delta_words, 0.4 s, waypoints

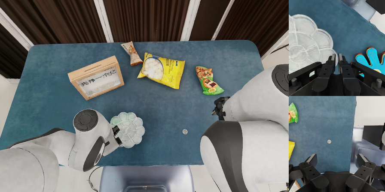R 216 562 131, 1 100 3, 5 3 -100, 85. L -180 824 145, -1 100 1, -82 0 -57, 6. Camera 892, -2 92 39, 100 2 0

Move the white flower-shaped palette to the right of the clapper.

L right 32 down 44 cw 2 close 6
